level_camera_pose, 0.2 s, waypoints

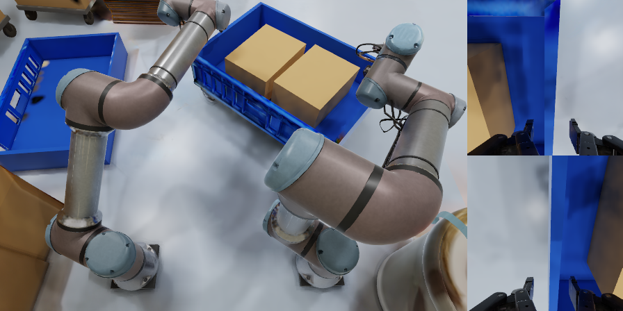R 475 720 656, 29 90 32, -75 0 67, 48. L -83 719 1002, 29 90 32, -74 0 67, 49. Camera 1012, -2 87 49, 100 2 0
R619680414529590532425500567048 L479680501529590532426500567049

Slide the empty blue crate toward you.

L479679501529590532426500567048
